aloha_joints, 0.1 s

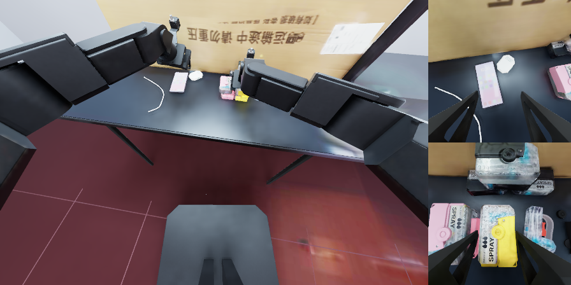R joints -62 16 75 -76 -65 -64 53, 716 -105 38, 56 -7 -83, -13 -99 -1, 67. L joints 71 -29 -76 72 73 23 -52, 762 159 111, 58 -18 -79, -31 -95 -1, 74. Torso joints 120. Base. Camera 218 26 426, 50 -1 -87, 0 -100 1
[1.248, -0.512, -1.329, 1.258, 1.280, 0.404, -0.907, 0.74, -1.077, 0.283, 1.308, -1.323, -1.130, -1.113, 0.927, 0.67, 0.120, 0.000, 0.000, 0.000]

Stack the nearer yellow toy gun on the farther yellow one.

[1.248, -0.512, -1.329, 1.258, 1.280, 0.404, -0.907, 0.76, -1.117, 0.283, 1.308, -1.323, -1.132, -1.112, 0.953, 0.68, 0.120, 0.000, 0.000, -0.001]
